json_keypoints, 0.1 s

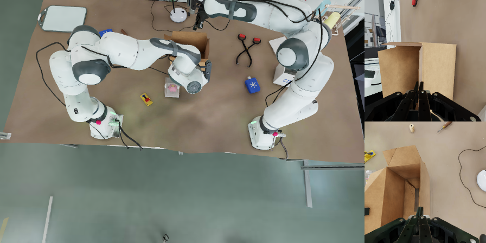R 512 -40 278, -3 34 -94, 100 2 -2, 0. L 338 -45 203, 79 1 -61, -61 -1 -79, 4. Camera -317 -10 1201, 26 1 -97, 6 -100 1
{"right": {"points": [514.9, -81.1, 391.3, 501.9, -40.6, 278.6, 521.9, -40.3, 278.2]}, "left": {"points": [242.6, -46.1, 275.8, 330.8, -45.5, 193.6, 345.1, -45.4, 212.4]}}

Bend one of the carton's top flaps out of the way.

{"right": {"points": [487.7, -60.5, 385.4, 477.4, -20.0, 272.5, 497.4, -19.8, 272.5]}, "left": {"points": [245.3, -43.6, 276.9, 334.5, -42.5, 196.0, 346.6, -42.2, 211.9]}}
